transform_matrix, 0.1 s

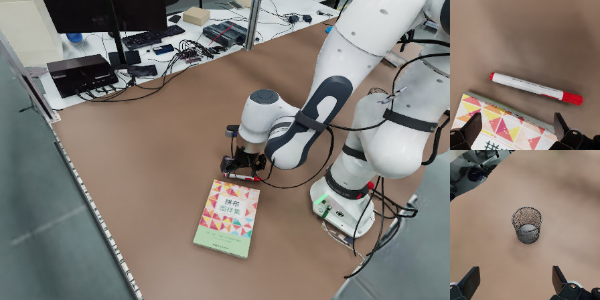R 282 -276 238, -40 49 -78, 82 58 -5, 87. L 251 748 57, 2 5 -100, -51 -86 -5, 87. Camera -54 1148 773, 46 -46 -76, -64 -77 8
right matrix: -0.423 0.815 -0.395 0.282 0.657 0.577 0.486 -0.276 0.624 -0.054 -0.780 0.238; gripper: 0.087
left matrix: 0.860 -0.510 0.019 0.251 -0.510 -0.859 0.048 0.748 -0.008 -0.051 -0.999 0.057; gripper: 0.087

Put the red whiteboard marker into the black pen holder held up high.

right matrix: -0.447 0.800 -0.401 0.271 0.638 0.599 0.485 -0.263 0.628 -0.039 -0.778 0.227
left matrix: 0.932 -0.361 -0.012 0.250 -0.361 -0.932 0.043 0.742 -0.027 -0.035 -0.999 0.059
